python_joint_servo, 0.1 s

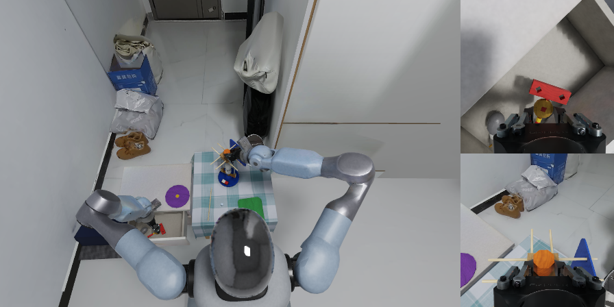R joints 50 55 -90 103 118 -20 22, 593 18 277, 54 45 -71, 64 -77 -1, 32. L joints -34 -40 132 -81 -82 24 18, 319 449 -92, -13 0 -99, -68 -73 10, 32. Camera -81 20 1327, 54 -1 -84, -5 -100 -2
right.servo_j([0.872, 0.962, -1.571, 1.791, 2.061, -0.346, 0.386])
right.gripper.move(0.032)
left.servo_j([-0.595, -0.690, 2.299, -1.415, -1.432, 0.424, 0.309])
left.gripper.move(0.032)

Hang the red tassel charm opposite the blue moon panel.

right.gripper.move(0.000)
left.servo_j([-0.709, -0.616, 2.346, -1.483, -1.399, 0.352, 0.356])
left.gripper.move(0.000)
